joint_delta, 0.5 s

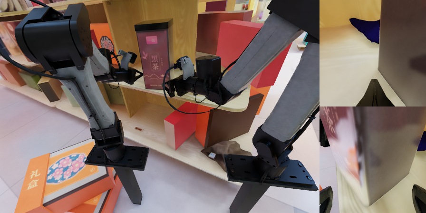R joints 43 88 23 54 -5 -1, 287 57 43, 65 73 -19, 75 -67 -1, 97. L joints 20 80 32 17 52 25, 360 224 46, 77 -55 -32, -58 -82 0, 0. Camera -256 -3 319, 78 19 -59, 17 -98 -9

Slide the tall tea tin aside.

R497510520501496501501
